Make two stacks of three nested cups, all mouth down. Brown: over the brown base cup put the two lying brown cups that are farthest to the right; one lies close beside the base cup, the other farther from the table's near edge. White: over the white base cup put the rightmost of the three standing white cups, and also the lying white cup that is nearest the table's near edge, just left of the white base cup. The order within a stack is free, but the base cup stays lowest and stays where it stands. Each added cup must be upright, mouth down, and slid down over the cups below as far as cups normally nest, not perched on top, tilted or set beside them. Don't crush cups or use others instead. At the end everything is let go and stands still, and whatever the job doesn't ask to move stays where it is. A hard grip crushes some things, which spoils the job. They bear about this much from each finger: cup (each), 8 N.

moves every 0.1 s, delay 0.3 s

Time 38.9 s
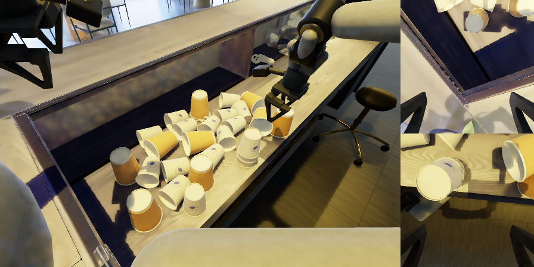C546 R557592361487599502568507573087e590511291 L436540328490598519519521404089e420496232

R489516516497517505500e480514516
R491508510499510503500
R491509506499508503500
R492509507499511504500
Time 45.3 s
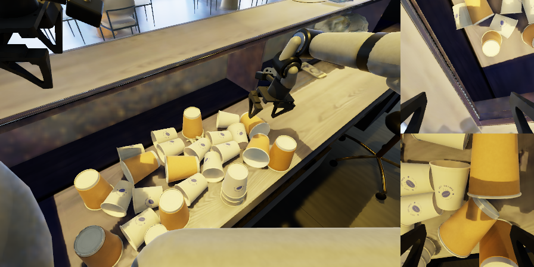C545 R551613374477597506594521526087e577532303 L436546328490598519520521404089e420502232

B514486506
B514486507
B514486507
B514486507
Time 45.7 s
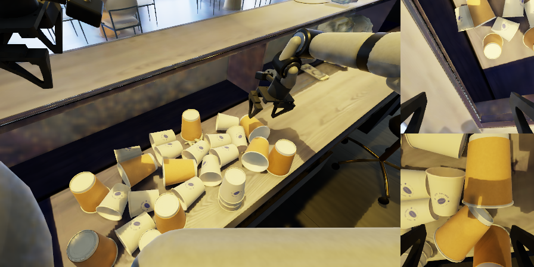C545 R549607378477597506594521526087e575525307 L433539332490598519520521404089e417495236

B514486507
B514486507
B514486507
B514486507
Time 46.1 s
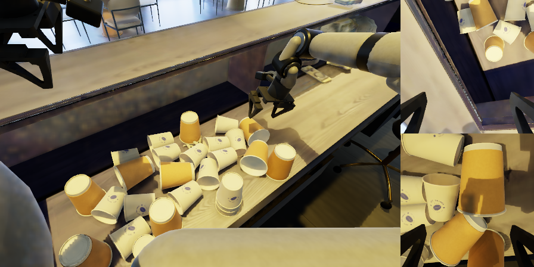C546 R549610377477597507594521525087e575528306 L433542332490598519519521404089e417498236

B514486507
B514486506
B514486506
B514486507
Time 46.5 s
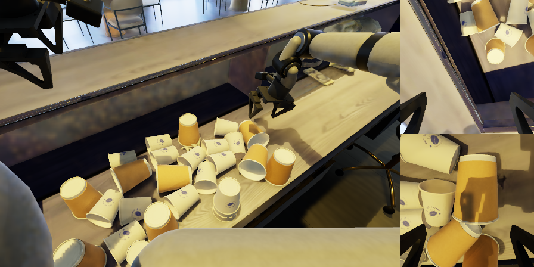C546 R551610378477597506594521526087e577528307 L436542332490598519519521404089e420498236

B514486507
B511489505
B507493502
B504496501
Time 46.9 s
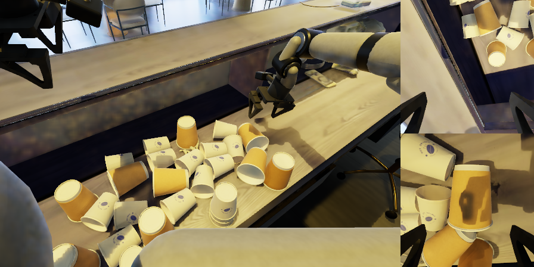C546 R551609375477597506594521527087e578528304 L436542329490598519520521404089e421498233

hold
hold
hold
hold
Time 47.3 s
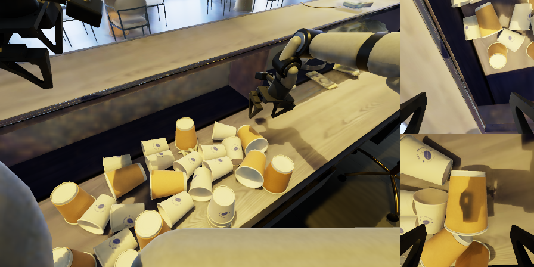C545 R549613376477597506594521526087e575532305 L434546330490598519519521404089e417502234

R497514499499500500495
R494529498499500500495
R492534497
R493535497
R495532500
R494529500
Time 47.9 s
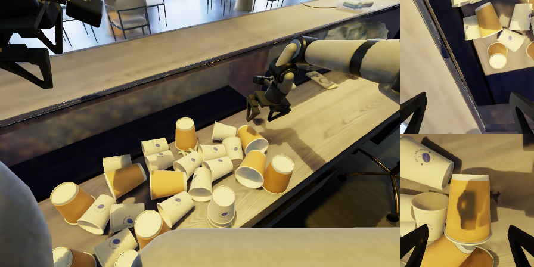C545 R547619376475597506594523525083e574535306 L434546330490598519519521404089e417502234

R494524499
R495518500
R497515501e487506503
R498512501e488505503
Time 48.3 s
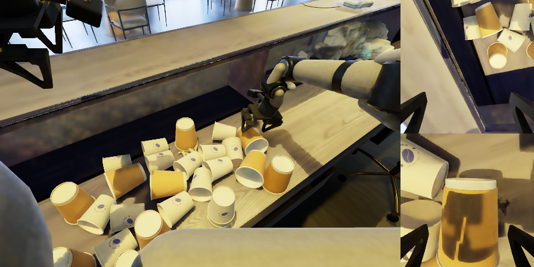C545 R544631375476597505594522525083e570542307 L434546330490598519519521404089e417502234

R499510500
R499509501
R500510500
R500510499
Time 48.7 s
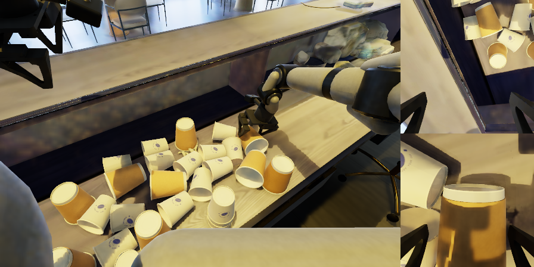C545 R543636376475597506594523525083e567544308 L434546330490598519519521404089e417502234

R499509500
R500506500
R500504500
hold
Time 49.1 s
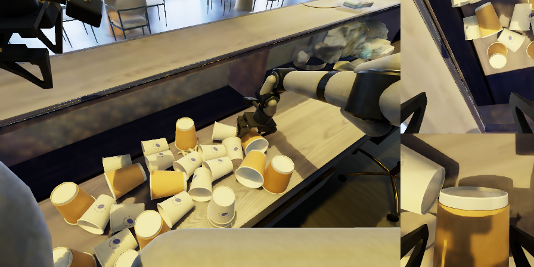C545 R542639376475597505594522525083e565546309 L434546330490598519519521404089e417502234

hold
R501502500
R502502500
hold
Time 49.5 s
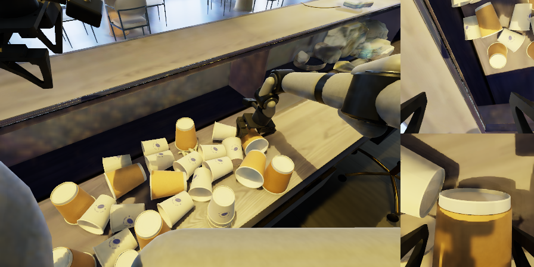C545 R542640376476597505594522525083e564546309 L434546330490598519519521404089e417502234

hold
hold
hold
hold
R500500500499500500495
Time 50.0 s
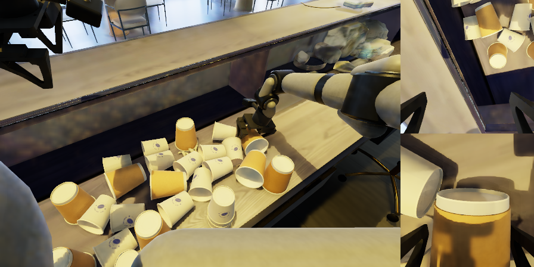C545 R542640376476597506594522525083e564546309 L434546330490598519519521404089e417502234

R500500500499500500495
R499499499500500499495
R499499499500500500495
R500500499499500500495
R502500500499500500495
hold
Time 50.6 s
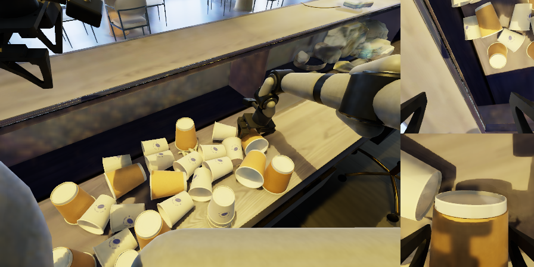C545 R542640376476597506594521525075e563546309 L434546330490598519519521404089e417502234

hold
R501500500500500499509
hold
hold
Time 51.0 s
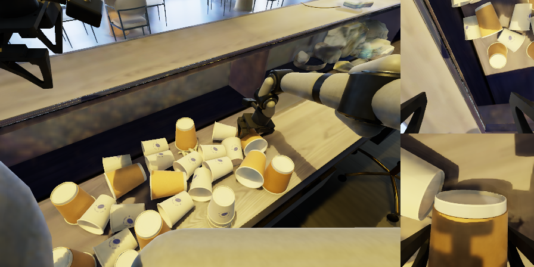C545 R542640376476597505594522525072e563546309 L434546330490598519519521404089e417502234

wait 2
R506491503504498503500
R512483507508497506500
R520474511513496509500
R523468512515495511500
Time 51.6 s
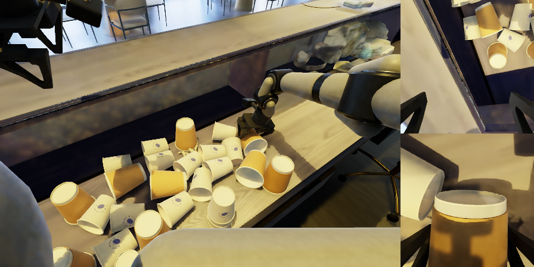C545 R542640376475597505594522526072e564546309 L433546330490598519520521404089e417502234

R522469507514494512500
R522470505514494511500
R521472501514493511500
R522473498514493511500
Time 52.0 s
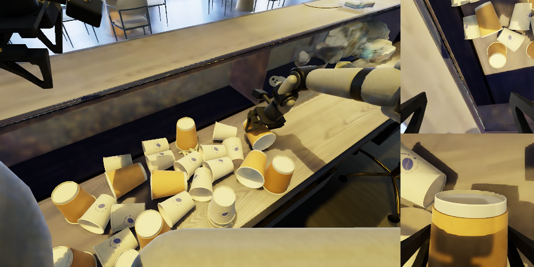C545 R549631379463591519588529537072e580541303 L434546330490598519519521404089e417502234

R523475492514494510500
R522477488514494510500
R517477482514493511500
R514477479514493511500
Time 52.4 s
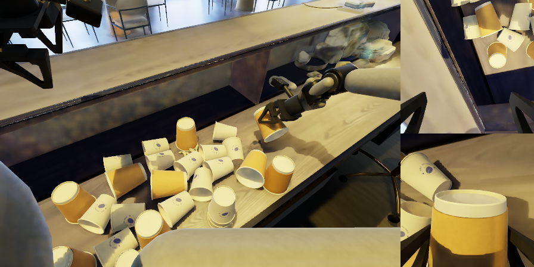C545 R557621380447578532580534550072e594535293 L434546330490598519519521404089e417502234

R508481472513493511500
R504481469513493511500
R499479466513493511500
R497477465513493511500
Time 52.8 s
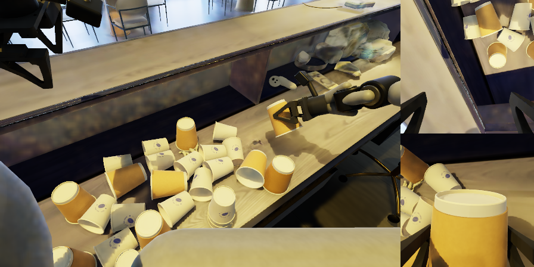C545 R563610375433561542569532565072e605530281 L434546330490598519519521404089e417502234

R493477463513493512500
R491477462513493512500
R490481462512494511500
R489482465512494510500
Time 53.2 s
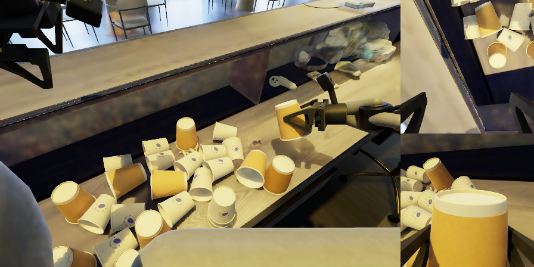C545 R563601363421540546558528577072e611527269 L434546330490598519519521404089e417502234

R492489476508495507500
R492493477508495508500
R489492473512494511500
R488501469512493512500
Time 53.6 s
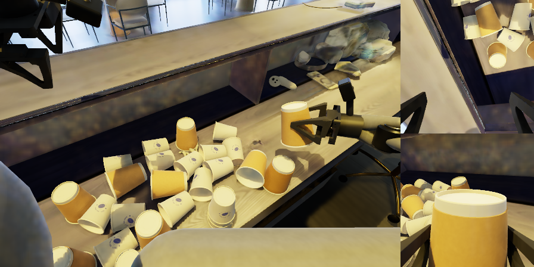C545 R560593350413521545549521585072e614526262 L434546330490598519519521404089e417502234

R490506472512492512500
R492512479512493511500
R494516486510495509500
R495512492508496508500
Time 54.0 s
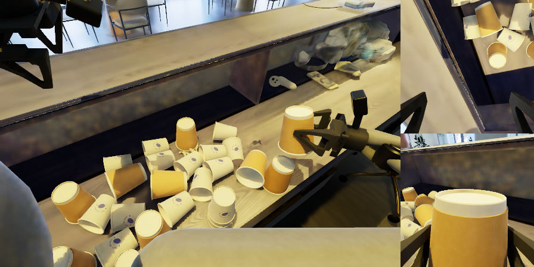C545 R557591341408501540540511591072e615530261 L434546330490598519519521404089e417502234

R496509496506497506500
R498509498505498505500
R498507499504498504500
R498506498503499504500
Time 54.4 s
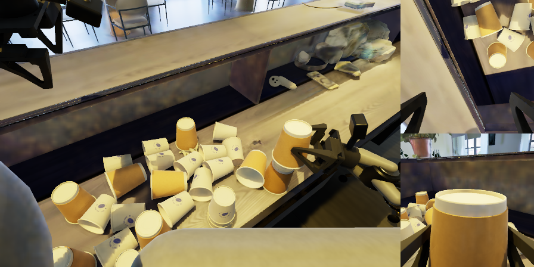C545 R555597335406486532532503595072e615542266 L434546330490598519519521404089e417502234

R499505499504499503500
R499505499504499503500
R499505499504499503500
R499502499502499503500
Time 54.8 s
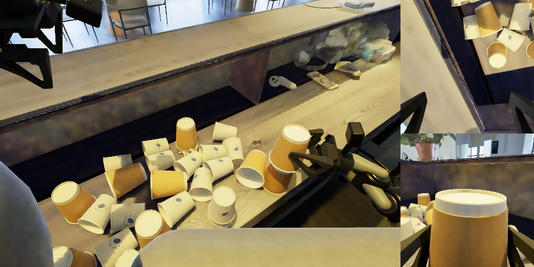C545 R555600334406481529529500596072e614548268 L434546330490598519519521404089e417502234

hold
R500498500
R499497500
R499497500
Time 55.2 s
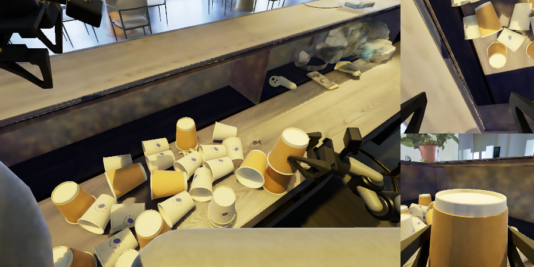C545 R555602334406477527528498596072e613552269 L434546330490598519519521404089e417502234

R499498500
hold
hold
hold
R502501501
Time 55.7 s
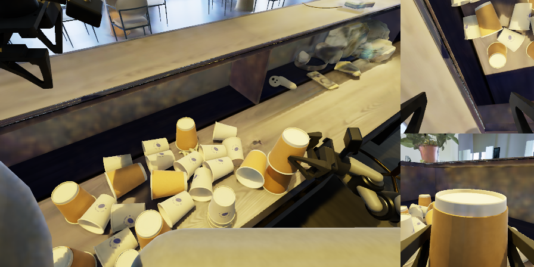C545 R555602334407477527528498596072e613552269 L434546330490598519519521404089e417502234

R505503502
R503504502
R502506500
R500508500
R501509500
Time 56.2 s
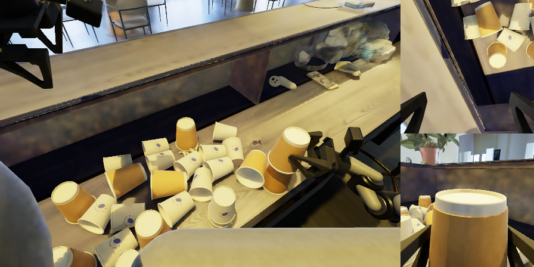C545 R556602335407476527528497596072e613553269 L434546330490598519519521404089e417502234

R501510500
R501510500
R500513500
R500516500
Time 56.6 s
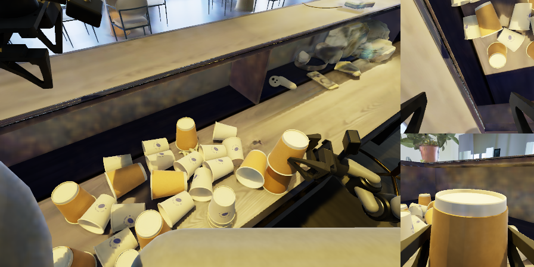C545 R556605335407476527528497596072e612556269 L434546330490598519519521404089e417502234

R500520500
R501522500
R500521499
R500518499
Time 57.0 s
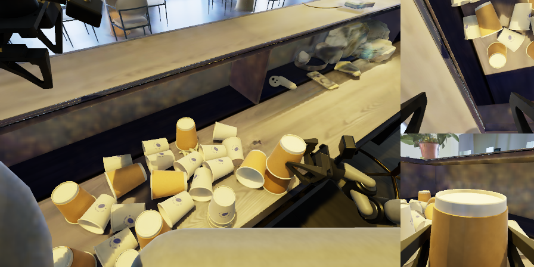C545 R556610335407476526528497596072e611560270 L434546330490598519519521404089e417502234

R500515499
R500509500
R500507500
R501507500
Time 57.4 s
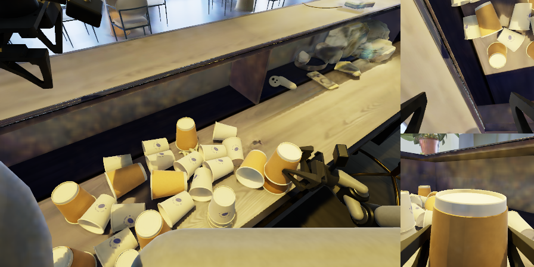C545 R556617335407476526528497596072e609566270 L434546330490598519519521404089e417502234

R501509500
R500510499
R500509500
R500507500
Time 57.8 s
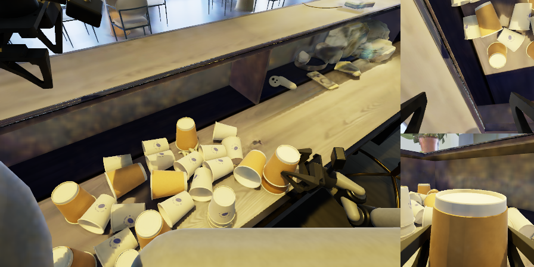C545 R556620335407476526528497596072e608569271 L434546330490598519519521404089e417502234

R501504500e501505495
R501502500e502503495
R499502498
R498503497
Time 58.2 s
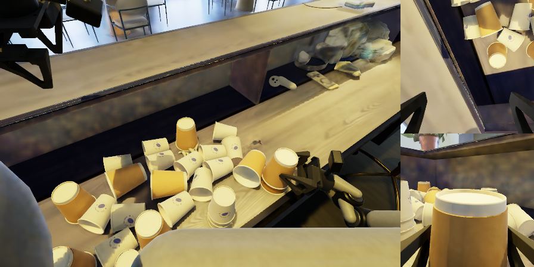C545 R556623335407476527529497596072e607572271 L434546330490598519519521404089e417502234

R499502498
R499502498
R499501498
hold
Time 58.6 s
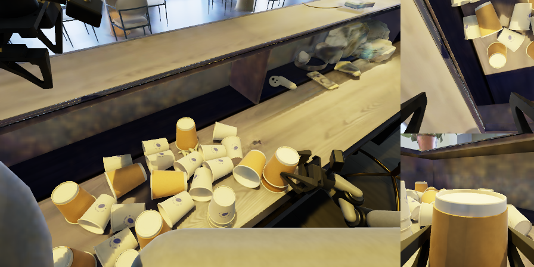C545 R557622336407475528529496595072e607573270 L434546330490598519519521404089e417502234

hold
R499501499500500499514
R500501499500500499512
R500499500500500500506
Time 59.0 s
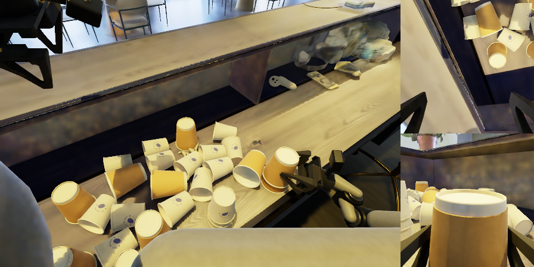C545 R557623336407476528529497596072e607573270 L434546330490598519519521404089e417502234

hold
R501499501
hold
R500492500501499497500
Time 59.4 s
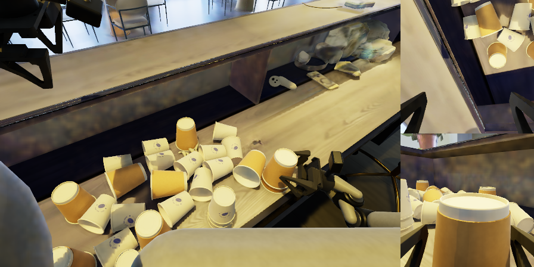C545 R556623335407476528529497596084e607572270 L434546330490598519519521404089e417502234

R499485500502498495500
R499475502504497493500
R500470503505497492500
R498468502505496489500
R498468502505496487500
R496467503507496486500
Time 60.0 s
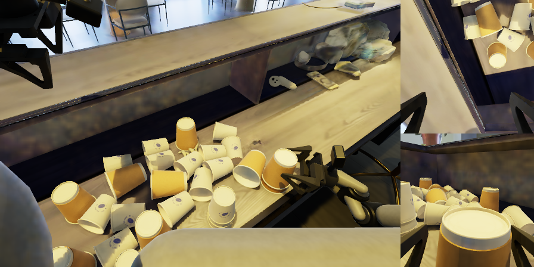C545 R555618334405482524525494597084e610565270 L434546330490598519519521404089e417502234

R494469504507495485500
R490475503507494484500
R488479503507494483500
R486488502507494483500
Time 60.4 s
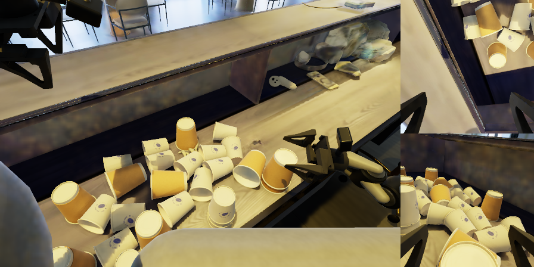C545 R553606334401499517517483597084e612549271 L434546330490598519519521404089e417502234

R485494502508494483500
R482503503507494483500
R479508503507494484500
R478512504507493484500
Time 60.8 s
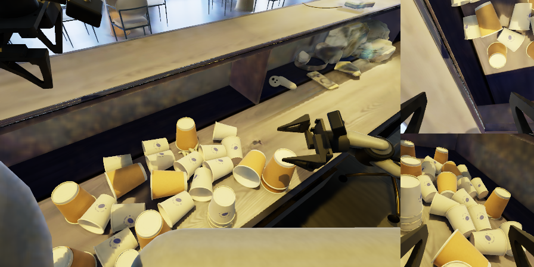C545 R548600334403521509502471596084e612536270 L434546330490598519519521404089e417502234

R479513504506492484500
R483510509506492484500
R485508512506491484500
R491505517505490484500
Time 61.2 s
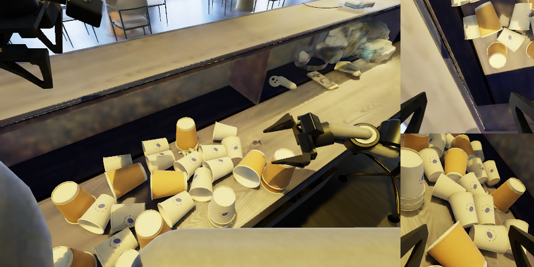C545 R541604335410544503486464592084e610531272 L434546330490598519519521404089e417502234

R495502521504489485500
R506497532504489485500
R511493536503489485500
R507494524502493491500
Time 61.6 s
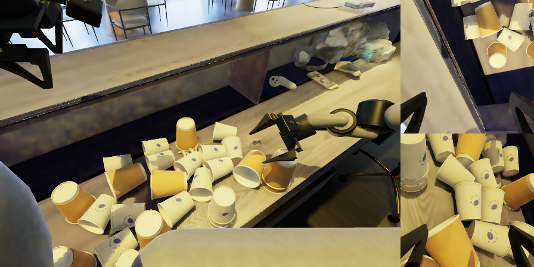C545 R536608339422563495465464587084e606529278 L434546330490598519519521404089e417502234

R508493521501492493500
R515494525500489490500
R513493527501492492500
R507498519499490492500
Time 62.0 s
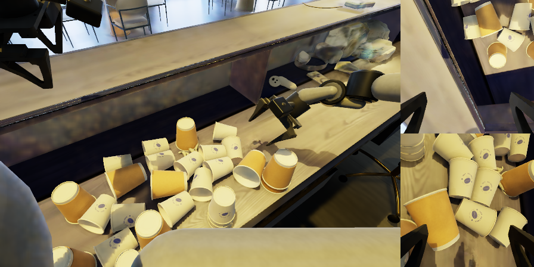C545 R540606350435575488449469580084e601529285 L434546330490598519519521404089e417502234

R510503518499487488500
R508506517499487487500
R503510510499486488500
R500515504498486489500
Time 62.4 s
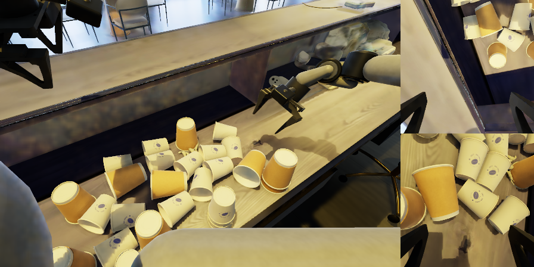C545 R546604360449584479434478571084e595532293 L434546330490598519519521404089e417502234

R499515501498488490500
R498512500499491493500
R498509499500494495500
R499508499500495495500e486498506
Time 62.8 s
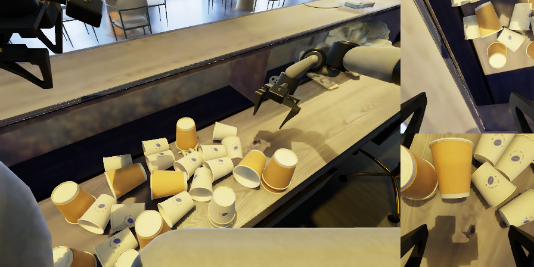C545 R549608364470591470419492558084e586535300 L434546330490598519519521404089e417502234

R500508498499495495500e484497506
R497506499500495496500
R497504500501495496500
R501504500500497496500
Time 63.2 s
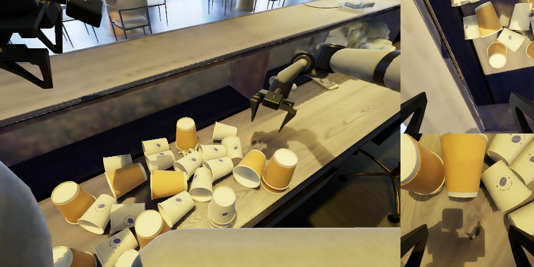C545 R549612363480592467413500550084e581537303 L434546330490598519519521404089e417502234

R501502500e491498503
Re493497502
R499498502
R497497502
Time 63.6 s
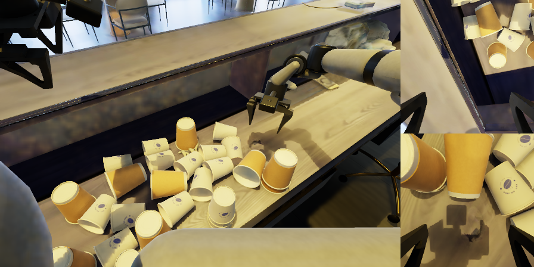C545 R548614363487593466411504545084e578537305 L434546330490598519519521404089e417502234

R498498502
R498498501
hold
hold
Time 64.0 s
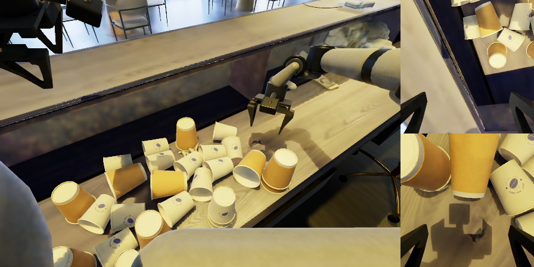C545 R549614362488593466411505545084e576536305 L434546330490598519519521404089e417502234

hold
hold
hold
R499515495498503499491
